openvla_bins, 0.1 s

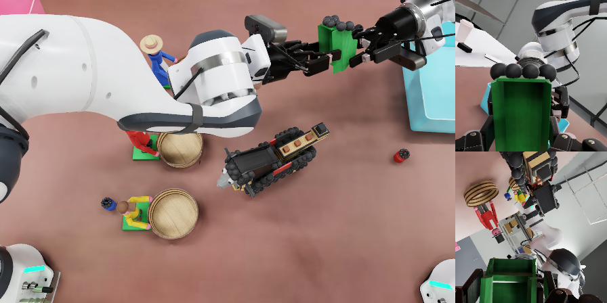R 259 -212 769, -87 49 -6, 36 55 -76, 63. L 219 -220 749, 93 -28 24, 35 53 -77, 55. Camera 896, -2 -36 -93

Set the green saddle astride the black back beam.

137 123 129 128 128 128 184 128 128 128 128 128 128 41
